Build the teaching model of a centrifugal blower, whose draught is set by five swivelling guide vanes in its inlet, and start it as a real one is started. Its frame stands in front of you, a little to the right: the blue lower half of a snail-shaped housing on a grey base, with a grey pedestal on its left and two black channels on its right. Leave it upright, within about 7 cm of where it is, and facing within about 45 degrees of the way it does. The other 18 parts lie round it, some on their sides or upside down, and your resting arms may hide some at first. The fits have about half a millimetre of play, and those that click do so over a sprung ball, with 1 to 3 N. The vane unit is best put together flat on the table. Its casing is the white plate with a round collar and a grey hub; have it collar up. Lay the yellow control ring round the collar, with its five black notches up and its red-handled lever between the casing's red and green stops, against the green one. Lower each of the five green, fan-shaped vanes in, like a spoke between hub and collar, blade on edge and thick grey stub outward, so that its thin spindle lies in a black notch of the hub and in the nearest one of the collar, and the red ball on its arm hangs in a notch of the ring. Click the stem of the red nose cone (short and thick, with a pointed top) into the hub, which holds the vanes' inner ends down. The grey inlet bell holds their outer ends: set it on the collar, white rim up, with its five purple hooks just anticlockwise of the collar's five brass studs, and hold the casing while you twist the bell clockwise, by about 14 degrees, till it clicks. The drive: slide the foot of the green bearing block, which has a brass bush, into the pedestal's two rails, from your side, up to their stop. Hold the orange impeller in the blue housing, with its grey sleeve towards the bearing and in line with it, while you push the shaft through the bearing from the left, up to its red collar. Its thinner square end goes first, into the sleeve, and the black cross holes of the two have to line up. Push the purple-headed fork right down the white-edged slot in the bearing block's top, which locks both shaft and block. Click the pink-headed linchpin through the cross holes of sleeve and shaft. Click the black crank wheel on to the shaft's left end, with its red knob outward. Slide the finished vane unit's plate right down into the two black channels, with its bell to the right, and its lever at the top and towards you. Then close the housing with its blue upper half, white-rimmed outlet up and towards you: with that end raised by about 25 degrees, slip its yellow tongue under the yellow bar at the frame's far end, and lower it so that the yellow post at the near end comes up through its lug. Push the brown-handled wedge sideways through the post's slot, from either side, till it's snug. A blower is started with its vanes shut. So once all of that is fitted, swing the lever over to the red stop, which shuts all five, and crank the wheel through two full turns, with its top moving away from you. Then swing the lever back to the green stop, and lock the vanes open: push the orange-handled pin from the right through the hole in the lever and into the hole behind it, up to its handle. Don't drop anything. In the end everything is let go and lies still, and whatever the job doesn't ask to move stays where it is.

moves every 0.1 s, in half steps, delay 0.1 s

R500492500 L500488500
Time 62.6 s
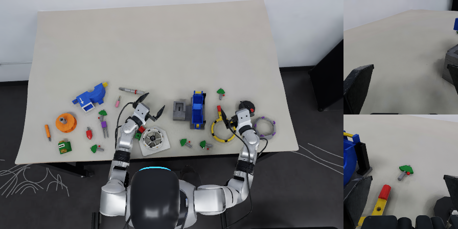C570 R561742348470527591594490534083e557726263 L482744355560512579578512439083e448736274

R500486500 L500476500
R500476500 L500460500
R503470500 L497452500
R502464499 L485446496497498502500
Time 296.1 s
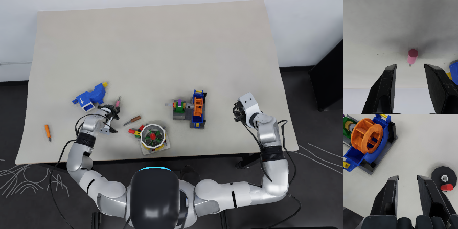C570 R559718333469577555587500549022e570678264 L436755353517577561403502524031e421709283

R504502499 L492494506e497490502
R504502499 L491496504
L492498503
L492496503
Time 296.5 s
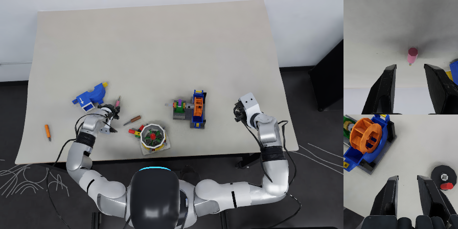C570 R560719333470578555588500548022e570678264 L436755353516577562403501524031e421708283

L497496502
L497498502
L497498502
hold
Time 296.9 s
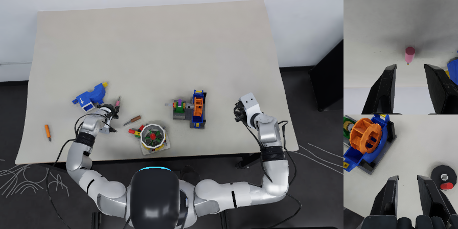C570 R560719333470577555588500548022e570678264 L435755353516576563403501523031e422708284

L503510508
L504518512
L502522516
L500516510
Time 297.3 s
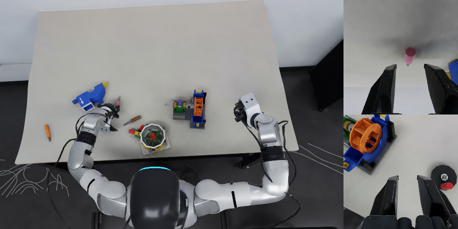C570 R560719333470577555588500548022e570678264 L436757355516576563403502523031e423708285

L501514509
L503514508e507486513
L504516509e509486516
L506518508
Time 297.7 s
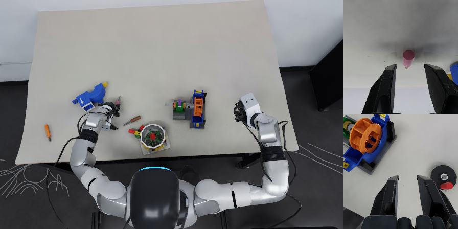C570 R560719333470577555588500548022e570678264 L436758358516576563403500524031e424708287

L501524504
L505514504
L502506503
hold
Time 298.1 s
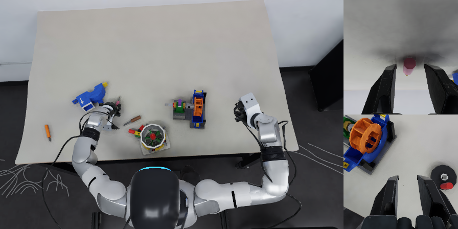C570 R560719333470577555588500548022e570678264 L436760358515576563403501522031e426708288

L503502500
L504502499
L504502499
hold
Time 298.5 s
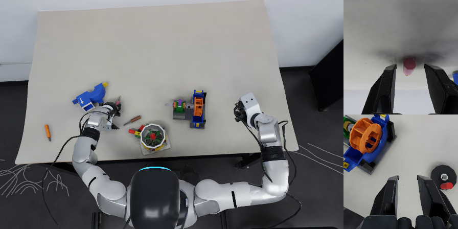C570 R560719333470577555588500548022e570678264 L436761358516576563403501523031e426708288

hold
hold
L501500502501502502468
L501500502501502502468
L501500502500500500482
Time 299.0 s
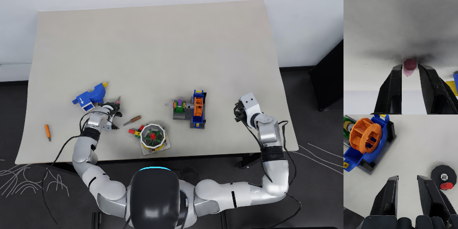C570 R560719333470577555588500548022e570678264 L436761358515576563403500524011e426708288

L500500500500500500489
L500500500500500500489
L497500500500500500489
hold
R494500502500498497500 L497488500
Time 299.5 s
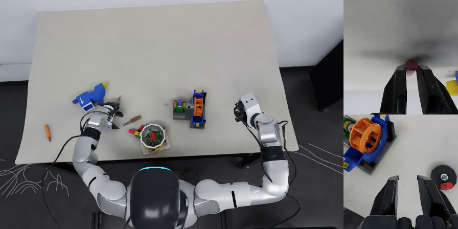C570 R560719333470577555588500548022e570678264 L437760358516576563403500524011e426707288

R491500504502498496500 L497476500
R485502506505496494500 L509460491498498494490
R479502508505494494500 L518452484496494488490
R471502511505492494500 L551446465488488469490e474470482
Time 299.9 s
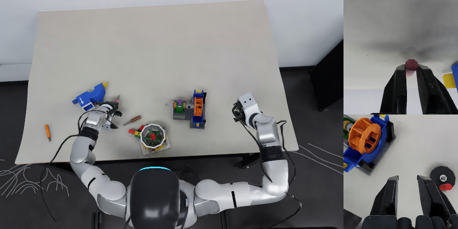C570 R558719334471577557587497549022e570678264 L436755357516577562403502522011e424705287

R473502510507494493500 L575446450483482456490e474476477
R471502511507494493500 L594450439477476440490
R471502511507492493500 L608456434474474433490
R471502511507492493500 L611452442474470430490
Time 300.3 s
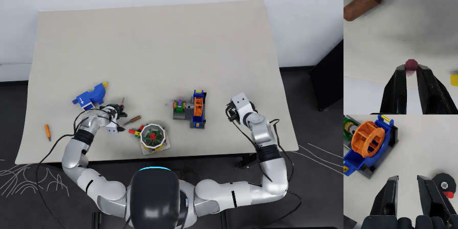C570 R554720336472576559585490552022e570679265 L451748346531578555406535503011e419704283

R471502511507492493500 L612444451477470428490
R471500511509492491500 L609446456477468428490
R469500512509492491500 L606450458476468429490
R471500511509492491500 L606452463476468429490
